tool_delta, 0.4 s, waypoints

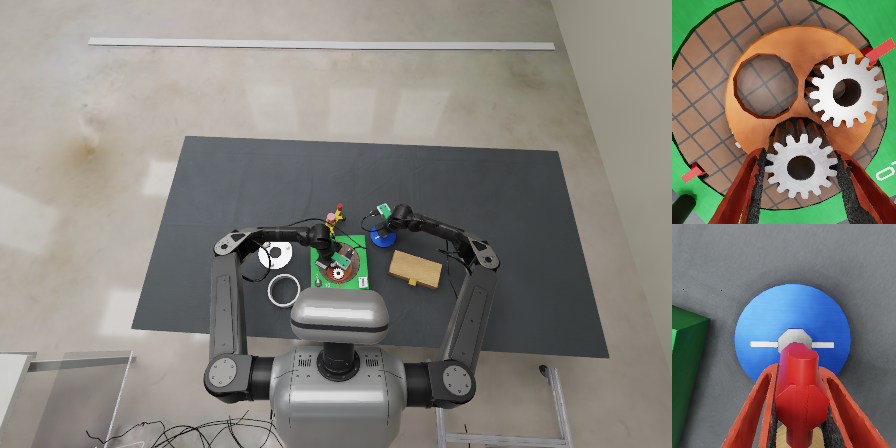R 195 1149 422, -6 98 18, 92 -2 38, 22. L -22 1140 298, 15 98 -9, -54 1 -84, 42. Camera 1225, 0 93 37, 100 0 0

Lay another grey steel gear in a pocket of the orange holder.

R500500500500500500478 L500500504501500500458
